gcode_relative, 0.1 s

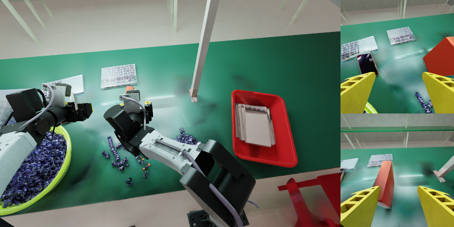R 447 -11 179, 92 -14 -37, -14 -99 1, 72. L 490 221 186, 75 -27 -60, -31 -95 3, 94. Camera 68 -68 705, 50 -11 -86, -21 -98 0

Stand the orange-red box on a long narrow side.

T1 G91 G1 X-0.6 Y0.1 Z7.9 A0.0 B0.1 C0.0 S71.7
T2 G91 G1 X0.0 Y0.0 Z0.0 A0.0 B0.0 C0.0 S93.9
